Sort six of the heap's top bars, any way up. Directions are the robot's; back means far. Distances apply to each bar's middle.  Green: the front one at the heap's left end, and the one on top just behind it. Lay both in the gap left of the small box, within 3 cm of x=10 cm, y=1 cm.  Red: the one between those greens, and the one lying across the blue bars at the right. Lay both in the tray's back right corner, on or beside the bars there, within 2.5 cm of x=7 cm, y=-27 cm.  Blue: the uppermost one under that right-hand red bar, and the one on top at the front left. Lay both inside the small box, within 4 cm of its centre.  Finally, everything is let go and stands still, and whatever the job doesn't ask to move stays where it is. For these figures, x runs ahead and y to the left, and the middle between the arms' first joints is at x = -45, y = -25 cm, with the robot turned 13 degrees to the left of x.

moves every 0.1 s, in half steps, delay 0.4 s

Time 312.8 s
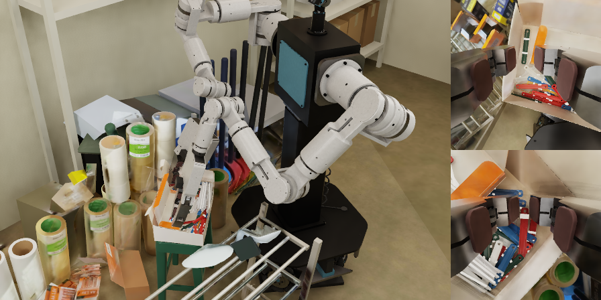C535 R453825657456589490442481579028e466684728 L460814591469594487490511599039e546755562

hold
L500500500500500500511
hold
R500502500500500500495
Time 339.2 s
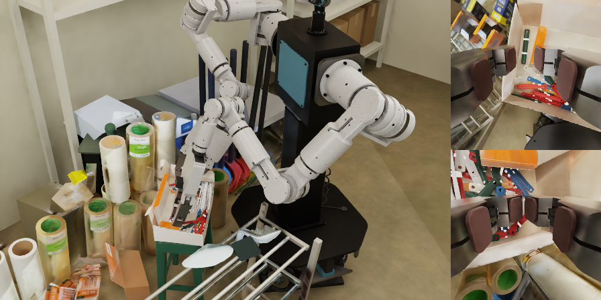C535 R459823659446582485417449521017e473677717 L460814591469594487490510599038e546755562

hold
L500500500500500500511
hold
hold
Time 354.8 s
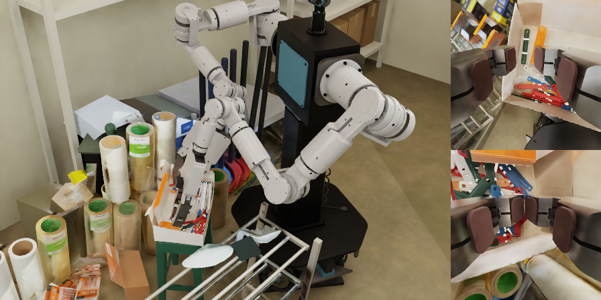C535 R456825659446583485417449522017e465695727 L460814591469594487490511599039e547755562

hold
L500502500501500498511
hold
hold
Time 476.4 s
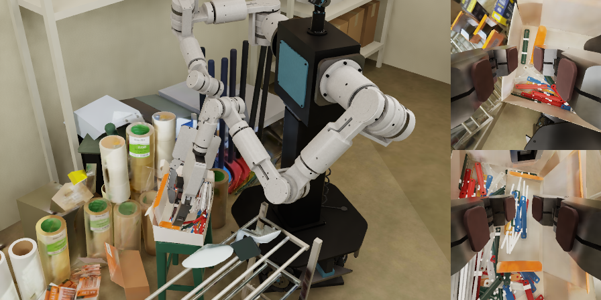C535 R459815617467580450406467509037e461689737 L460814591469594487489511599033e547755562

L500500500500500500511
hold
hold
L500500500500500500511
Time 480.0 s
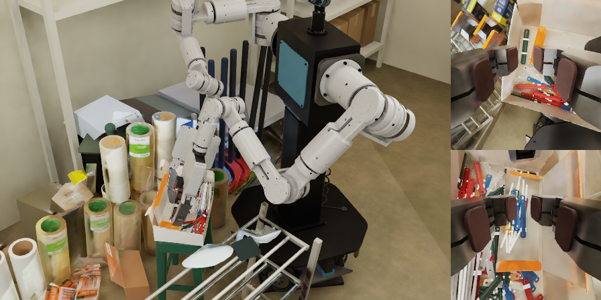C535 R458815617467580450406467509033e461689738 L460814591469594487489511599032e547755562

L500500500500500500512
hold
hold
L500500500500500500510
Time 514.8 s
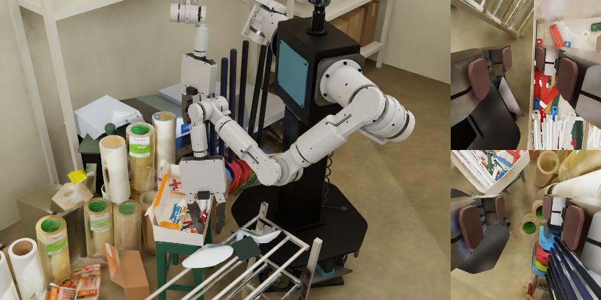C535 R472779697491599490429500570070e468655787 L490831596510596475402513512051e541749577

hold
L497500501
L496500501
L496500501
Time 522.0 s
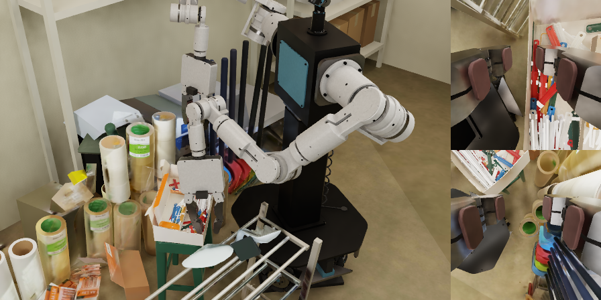C535 R472779697491599490429500570070e468655786 L488830596510596474402514512052e540747578

L496500501
L496502501
L496502501
hold
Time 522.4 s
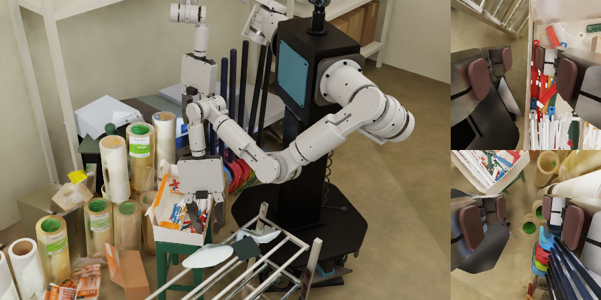C535 R472779697491599490429500570070e468655786 L488830596510596474402514512052e540747578

hold
hold
hold
hold
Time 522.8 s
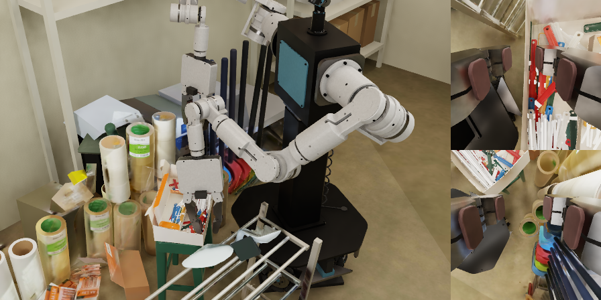C535 R472779697491599490429500570071e468655786 L487830596510596474402514512052e540747578

hold
hold
hold
hold
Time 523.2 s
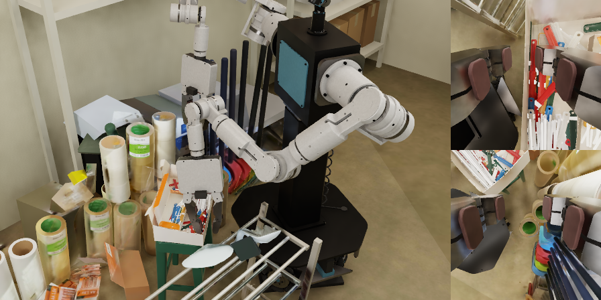C535 R472779697491599490429500570070e468655786 L487830596510596474402514512052e539747578

hold
hold
hold
hold
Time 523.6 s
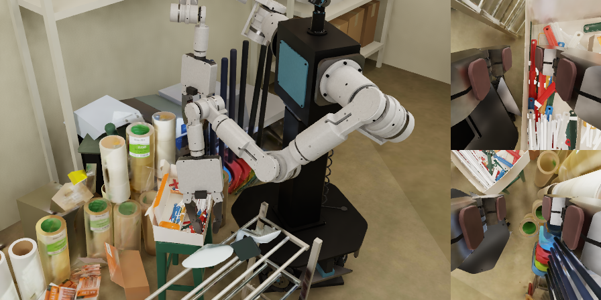C535 R472779697491599490429500570070e468655786 L487830596510596474402514512052e539747578

L502498501
L503498499
L503496499
hold
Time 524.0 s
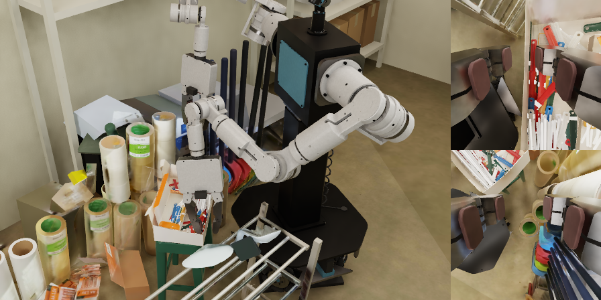C535 R472779697491599490429500570071e468655786 L487830596510596474402514512052e539747578

L504500501
L504500501
L504500501
L504500499
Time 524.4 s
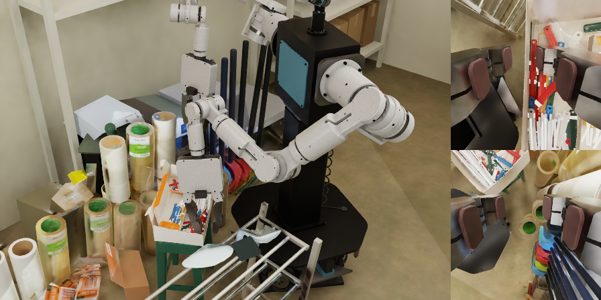C535 R472779697491599490429500570070e468655786 L487830597510596474402514512052e540747578

L504500499
L504500499
L504500499
L506502500
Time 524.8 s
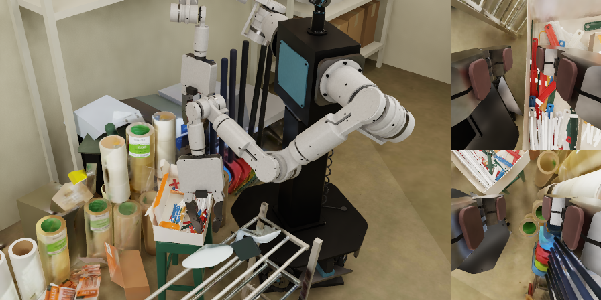C535 R472779697491599490429500570070e468655786 L488830597510596475402513512052e540747578

L504500499
L504502499
L504502501
L506502502
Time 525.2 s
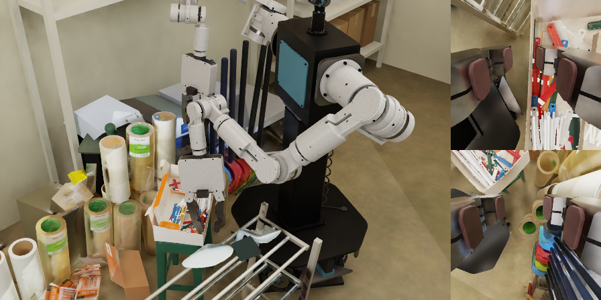C535 R472779697491599490429500570071e468655786 L489830597510596475402514512052e540748578

L504502499
hold
hold
hold
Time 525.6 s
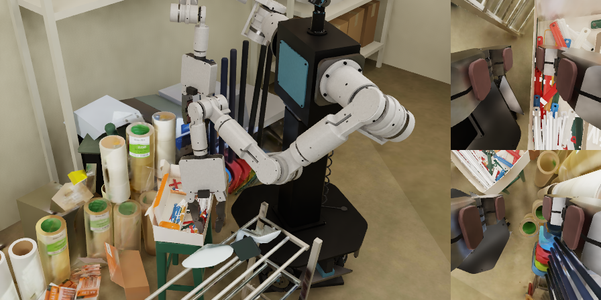C535 R472779697491599490429500570070e468655786 L490830598510596475402514512052e541748578

hold
hold
hold
hold
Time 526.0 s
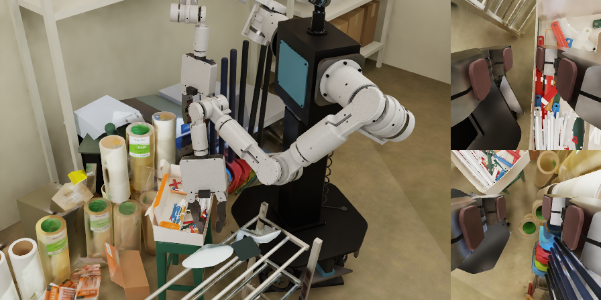C535 R472779697491599490429500570070e468655786 L491830597510596475402514512052e541749578

hold
hold
hold
hold
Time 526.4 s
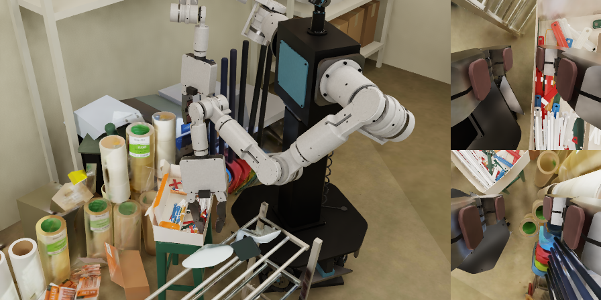C535 R472779697491599490429500570071e468655786 L491830597510596475402514512052e541749577

hold
hold
hold
hold
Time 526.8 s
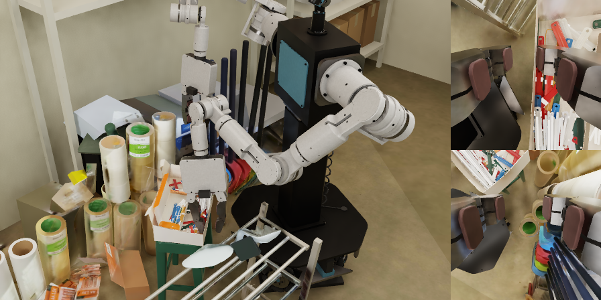C535 R472779697491599490429500570070e468655786 L491830597510596475402514512052e541749577

hold
hold
hold
hold
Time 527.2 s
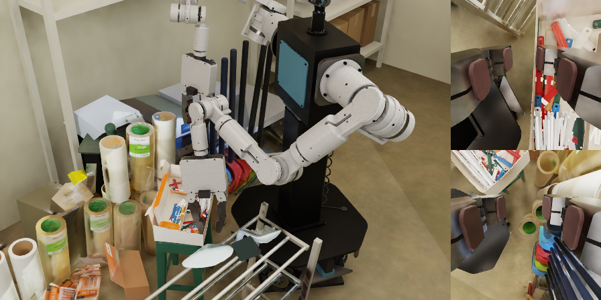C535 R472779697491599490429500570070e468655786 L491830597510596475402514512052e541749577

hold
hold
hold
hold
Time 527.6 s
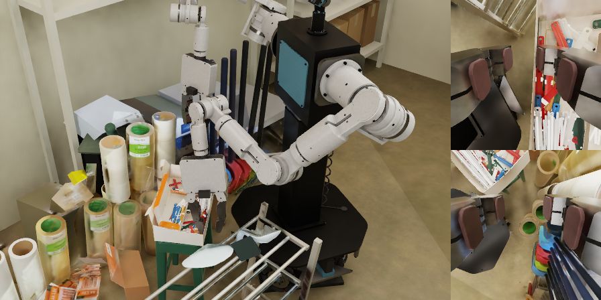C535 R472779697491599490429500570071e468655786 L491830597510596475402514512052e541749577

hold
hold
hold
hold
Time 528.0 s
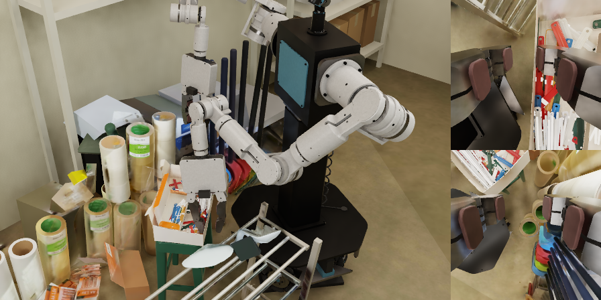C535 R472779697491599490429500570070e468655786 L491830597510596475402514512052e541749577

hold
hold
hold
hold
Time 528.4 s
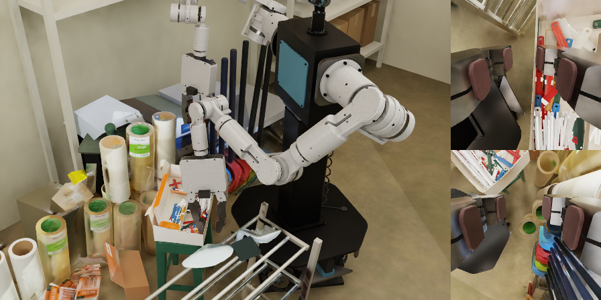C535 R472779697491599490429500570070e468655786 L491830597510596475402514512052e541749577

hold
hold
hold
hold
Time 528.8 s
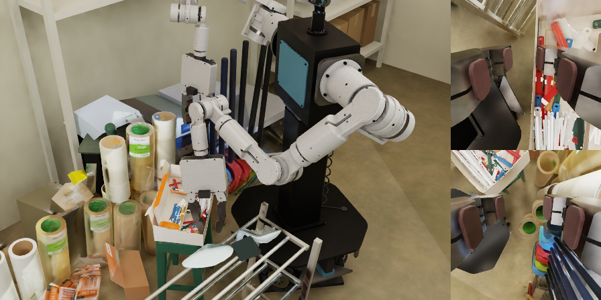C535 R472779697491599490429500570071e468655786 L491830597510596475402514512052e541749577

hold
hold
hold
hold
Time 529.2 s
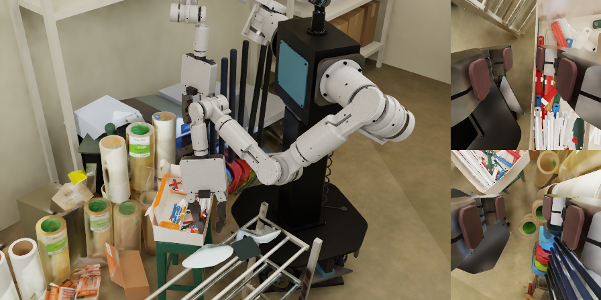C535 R472779697491599490429500570070e468655786 L491830597510596475402514512052e541749577

hold
hold
hold
hold
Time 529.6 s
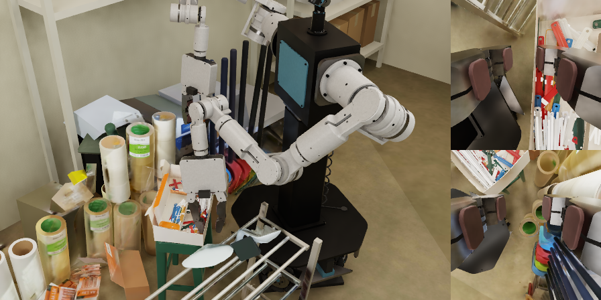C535 R472779697491599490429500570070e468655786 L491830597510596475402514512052e541749577

hold
hold
hold
hold
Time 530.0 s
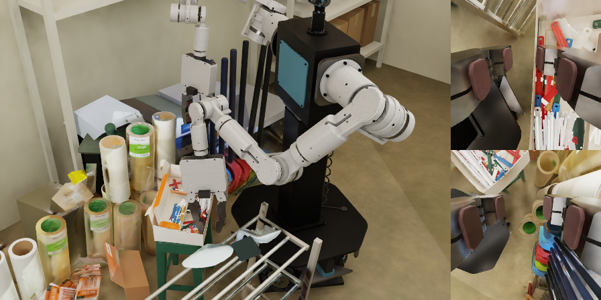C535 R472779697491599490429500570071e468655786 L491830597510596475402514512052e541749577

hold
hold
hold
hold
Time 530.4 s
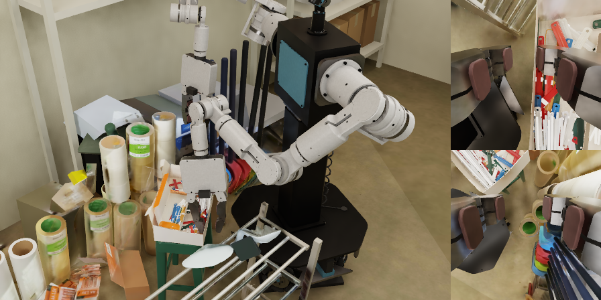C535 R472779697491599490429500570070e468655786 L491830597510596475402514512052e541749577

hold
hold
hold
hold
